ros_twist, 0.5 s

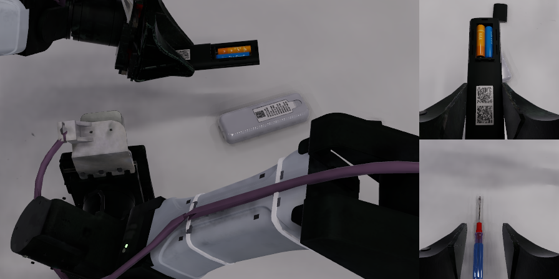R 236 122 63, 96 8 -26, 9 -100 3, 46. L 362 30 139, 0 -97 -26, -100 -1 1, 40. Camera -124 7 696, 53 -1 -85, -2 -100 0

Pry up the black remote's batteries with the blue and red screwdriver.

right_twist: {linear: {x: -0.005, y: 0.006, z: -0.010}, angular: {x: 0.00, y: -0.01, z: -0.04}}
right_gripper: {position: 0.046}
left_twist: {linear: {x: 0.000, y: 0.000, z: 0.000}, angular: {x: 0.00, y: 0.00, z: 0.00}}
left_gripper: {position: 0.000}
